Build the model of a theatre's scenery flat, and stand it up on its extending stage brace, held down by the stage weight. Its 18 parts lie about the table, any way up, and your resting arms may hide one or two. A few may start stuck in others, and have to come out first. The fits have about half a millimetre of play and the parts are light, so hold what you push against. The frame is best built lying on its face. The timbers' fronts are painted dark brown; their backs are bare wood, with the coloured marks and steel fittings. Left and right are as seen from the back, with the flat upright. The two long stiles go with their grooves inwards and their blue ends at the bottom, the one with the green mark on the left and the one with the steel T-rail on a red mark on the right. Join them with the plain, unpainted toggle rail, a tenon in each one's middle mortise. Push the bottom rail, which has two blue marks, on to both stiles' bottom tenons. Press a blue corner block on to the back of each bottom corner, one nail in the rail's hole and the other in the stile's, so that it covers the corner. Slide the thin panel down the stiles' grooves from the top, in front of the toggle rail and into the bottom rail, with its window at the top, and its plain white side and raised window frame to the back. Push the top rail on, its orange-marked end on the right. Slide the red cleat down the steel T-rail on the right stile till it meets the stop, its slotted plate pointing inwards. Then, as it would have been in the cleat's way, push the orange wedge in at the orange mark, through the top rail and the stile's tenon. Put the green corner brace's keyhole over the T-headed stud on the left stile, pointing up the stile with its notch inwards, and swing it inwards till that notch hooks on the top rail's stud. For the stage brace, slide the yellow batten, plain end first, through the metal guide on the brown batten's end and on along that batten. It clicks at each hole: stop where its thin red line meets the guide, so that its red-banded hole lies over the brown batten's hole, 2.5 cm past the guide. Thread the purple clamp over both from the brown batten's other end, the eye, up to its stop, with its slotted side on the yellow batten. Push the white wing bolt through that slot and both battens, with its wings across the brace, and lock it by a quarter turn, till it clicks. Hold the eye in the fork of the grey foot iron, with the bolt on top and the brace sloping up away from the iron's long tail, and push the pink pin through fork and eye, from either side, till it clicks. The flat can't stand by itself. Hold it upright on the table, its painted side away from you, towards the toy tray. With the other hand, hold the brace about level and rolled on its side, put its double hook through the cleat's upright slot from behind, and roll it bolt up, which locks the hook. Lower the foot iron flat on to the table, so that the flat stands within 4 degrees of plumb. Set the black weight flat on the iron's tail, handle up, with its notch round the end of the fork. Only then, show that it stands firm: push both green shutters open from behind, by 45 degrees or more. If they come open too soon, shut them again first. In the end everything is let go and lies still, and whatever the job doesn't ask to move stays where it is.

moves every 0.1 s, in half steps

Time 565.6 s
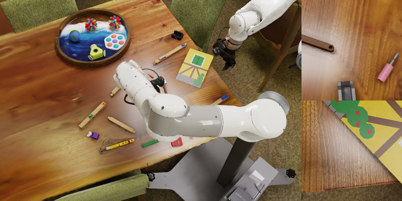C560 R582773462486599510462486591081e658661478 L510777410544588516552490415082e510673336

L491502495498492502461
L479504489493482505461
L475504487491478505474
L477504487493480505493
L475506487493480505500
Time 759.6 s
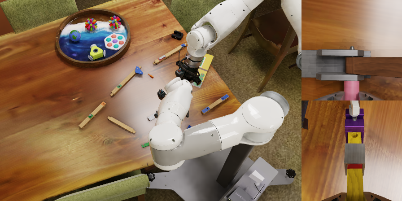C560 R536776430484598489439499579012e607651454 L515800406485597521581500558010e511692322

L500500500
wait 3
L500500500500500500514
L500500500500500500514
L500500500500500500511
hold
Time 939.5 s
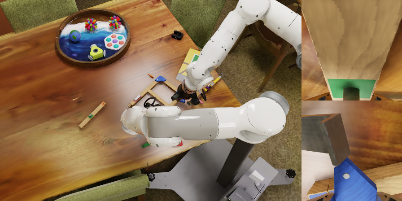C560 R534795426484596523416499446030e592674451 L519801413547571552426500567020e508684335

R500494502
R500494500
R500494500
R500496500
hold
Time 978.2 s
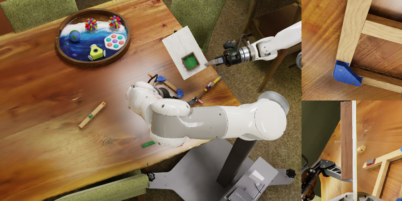C560 R562762454403516482503583556003e693696469 L521781421542578546415515551077e512668331

R501506492492500499497 L510486515
R499508494492500499497 L508488517496496500500
R499510494488500497497 L510486521492492499500
R499510492488498497497 L513480528492492499500
R499510492488500497497 L513482526492492499500
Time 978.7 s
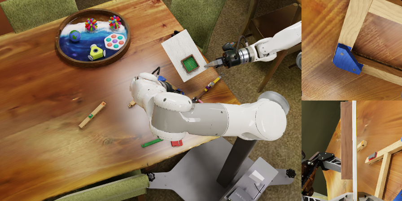C560 R561764452403516480505588547003e692698470 L524777426539581544412519544077e512665334

R497510492486500496497 L513482524492492499500
R499512490486500496497 L513480524494492499500
R499506494492500499497 L508486517
R501508492492500497497 L508488517496494500500
R499510492490500497497 L510486519492490499500
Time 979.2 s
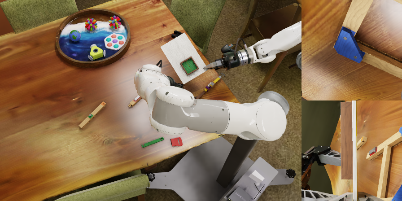C560 R561766450404517479508592539003e691699471 L526774430537583541409523536077e513662337

R499512492488500497497 L513480526494492499500
R499512492486500496497 L513482526494492499500
R499510492486500496497 L513482524492492499500
R497510490486500496497 L513480524492492499500
R499508494492500499497 L506486517496496500500
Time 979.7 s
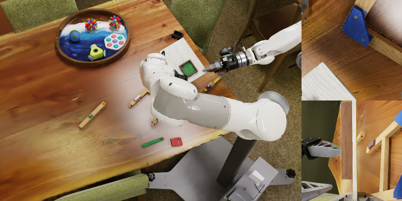C560 R560769449404517478510595529003e689700472 L529770435535585538407526527077e514659342

R499508492492500497497 L506488517496494500500
R499512492488500497497 L508486521494490499500
R499512490486500496497 L511480526494490501500
R499514492486500496497 L511482526494492501500
R499512492486500496497 L513482526492492499500
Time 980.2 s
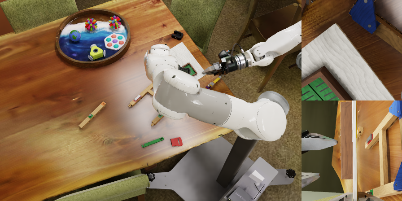C560 R559772447405518476513597518003e687702472 L531766440533588535406528517077e515657346

R499510492488500497497 L510484521494492499500
R501506494 L509486523492488501500
L510488521490484501500
L506490517494492501500
L504494515492488501500
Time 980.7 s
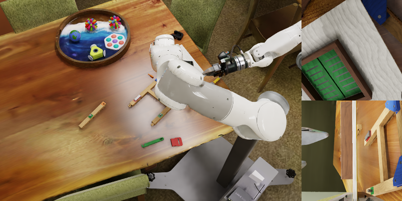C560 R559773446405518476514598515003e686703473 L534764444529590532405529504077e518654352

L506496519486478500500
L508496517488482501500
L504492517490484503500
L503490512490482503500
L505488513492484503500
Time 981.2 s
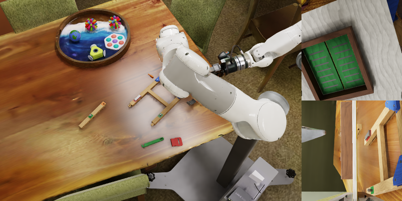C560 R559773446405518475514598515003e686703473 L535763448524594526405528485077e522650360

L503492510492486501500e527474529
L501494510492486501500e531474530
L497494508492486503500
L497494506494488503500
L499494506494488503500
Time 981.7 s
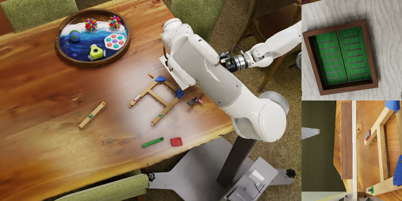C560 R559773446405518475514598515003e686703473 L537761450521595523408527473077e527646365

L497496506494490503500
L499496506494492501500
L498496504496490502500
L498496504496492502500
L500496504496494502500
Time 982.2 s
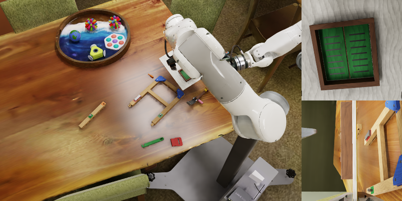C560 R559773446405518475514598515003e686703473 L537760451518596519410524463077e531644369

L498498504498494502500e520488515
L498498502498494502500e520488515
L498498502496494502500
L498496504496494502500
L498496504496494502500
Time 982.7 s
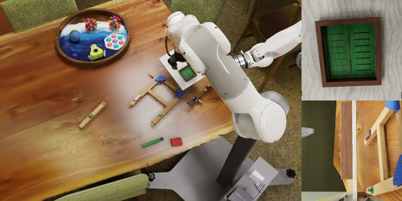C560 R559773446405518475514598515003e686703473 L538760452517597517412523457077e535642373

L498496504496494502500
L498496504496494502500
L498496504498492502500
L498496504498492502500
L498498502496496502500
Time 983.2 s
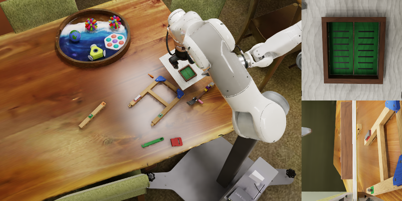C560 R559773446405518475514598515003e686703473 L538759453515598515415521452077e538641375

hold
L496500502
hold
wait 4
L502510500
L504522502
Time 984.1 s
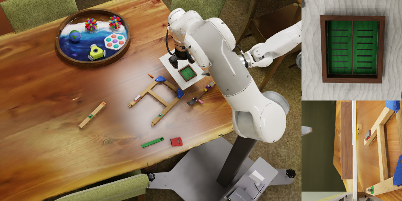C560 R559773446405518475514598515003e686703473 L538760453515598515415520451077e538642376

L502516500
L502514502
L503516504502498500500
L504516502
L506516499
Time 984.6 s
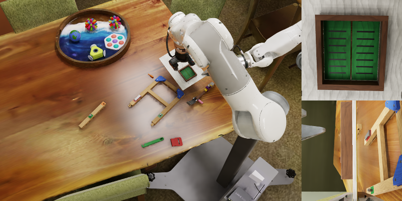C560 R559773446405518475514598515003e686703473 L538764454514598515415520450077e538643378

L506518501
L504512500
L502508500
L502506502
L502506502
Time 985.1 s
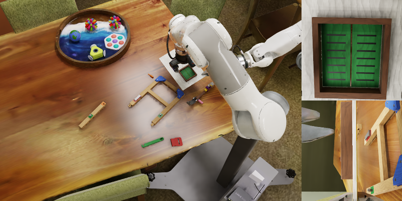C560 R559773446405518475514598515003e686703473 L539767453514598515415520450077e537645379

L502506502
L502506502
L502506502
L502506502
L502506502
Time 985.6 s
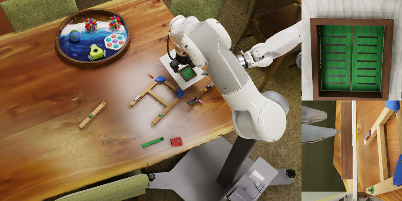C560 R559773446405518475514598515003e686703473 L539769454514598515415520450077e537646380

L500506502
L500506502
L502506504
L502506504
L502506504
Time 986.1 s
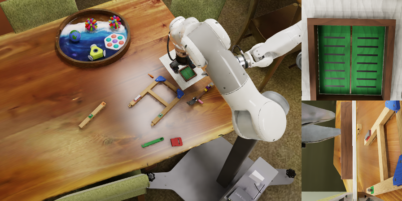C560 R559773446405518475514598515003e686703473 L539770454514598515415520450077e537646381

L502506502
L502506502
L502506502
L502508502
L500506504
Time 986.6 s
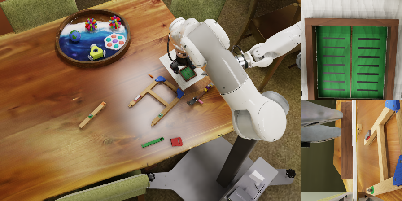C560 R559773446405518475514598515003e686703473 L540772454514598515415520450077e537647381

L502506502
L502506502
L502506502
L502506502
L500504502
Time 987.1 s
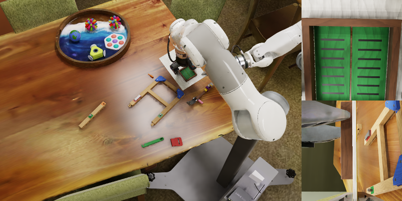C560 R559773446405518475514598515003e686703473 L540774454514598515415520450077e536648382

hold
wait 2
L502500504
L502500504
L502500502500500502460
L502498502500500502460
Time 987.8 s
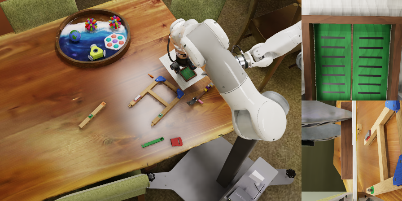C560 R559773446405518475514598515003e686703473 L540774455514598515415520450064e537649382

L502498500500500500460
L500498500500500500460
L500498500500500500460
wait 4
R500500500500500500514
R500500500500500500508
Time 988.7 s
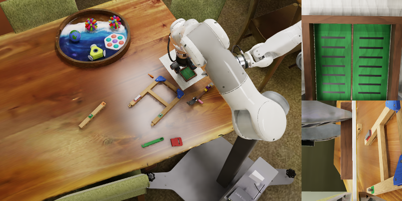C560 R559773446405518475514598515009e687703473 L540774455514598515415519450064e537648383

R510498503500500500505
R518496504
R518496504
R516498500
R518498500
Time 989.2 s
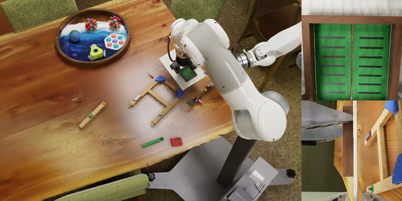C560 R563772448405518476514598515011e689701472 L540774455514598515415519450064e537648382

R518498500
R510500499
R506500499
R508500499
R510500499
